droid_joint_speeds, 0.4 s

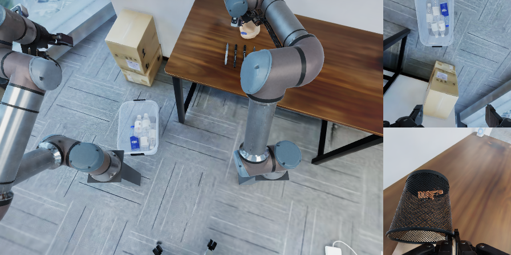R joints 98 -63 75 -97 -133 -94, 657 -358 100, 4 -68 -74, -97 -21 14, 5. L joints 72 -126 111 -103 -81 -16, 378 472 267, 49 0 -87, -1 100 -1, 87. Camera -201 -16 909, 35 0 -94, -1 -100 0

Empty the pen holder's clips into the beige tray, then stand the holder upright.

[0.08, 0.05, 0.04, 0.02, -0.23, 0.17, 1.00, 0.00, 0.00, 0.00, 0.00, 0.00, 0.00, 0.00]
